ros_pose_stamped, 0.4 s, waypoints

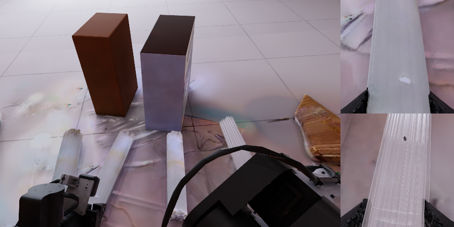R 145 -292 30, 72 11 -69, -4 -98 -20, 50. L 227 103 27, 65 -39 -66, -51 -86 1, 46. Camera -99 -4 585, 71 -20 -67, -29 -96 -2
right_pose: {position: {x: 0.1446, y: -0.2925, z: 0.0304}, orientation: {x: -0.917, y: 0.057, z: -0.385, w: 0.086}}
right_gripper: {position: 0.0498}
left_pose: {position: {x: 0.2272, y: 0.1030, z: 0.0274}, orientation: {x: 0.878, y: -0.237, z: 0.400, w: 0.112}}
left_gripper: {position: 0.0456}

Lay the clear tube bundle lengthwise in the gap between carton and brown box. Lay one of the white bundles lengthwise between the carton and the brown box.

right_pose: {position: {x: 0.1455, y: -0.2936, z: 0.0823}, orientation: {x: -0.917, y: 0.054, z: -0.385, w: 0.085}}
right_gripper: {position: 0.0076}
left_pose: {position: {x: 0.2275, y: 0.1030, z: 0.0790}, orientation: {x: 0.878, y: -0.239, z: 0.401, w: 0.111}}
left_gripper: {position: 0.0000}
